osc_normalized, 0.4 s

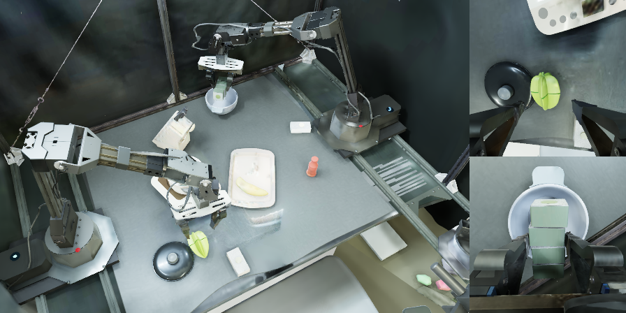R 330 -140 97, 1 0 -100, 64 77 0, 38. L -142 158 84, -1 14 -99, -3 -99 -14, 62. Camera -617 302 1005, 55 -29 -78, -46 -89 0

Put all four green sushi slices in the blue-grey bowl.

[0.000, 0.000, 0.000, 0.000, 0.000, 0.000, 1.00, 0.003, 0.001, 0.000, -0.004, -0.007, 0.003, -1.00]
